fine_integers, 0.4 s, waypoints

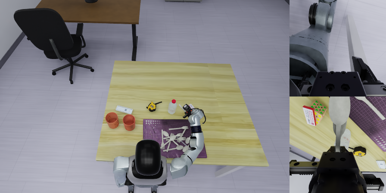R 409 -238 172, 55 22 -81, -67 69 -27, 9. L 35 203 -244, 36 8 -93, -27 96 -3, 57. Camera -184 20 1184, 57 4 -82, 9 -100 1
40872,-23757,17180,-10352,22886,-398,884,3506,20267,-24420,-3878,27333,356,5741

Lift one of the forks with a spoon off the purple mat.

42281,-10157,17432,-12144,17633,1900,0,3519,20279,-24415,-3874,27329,359,5588
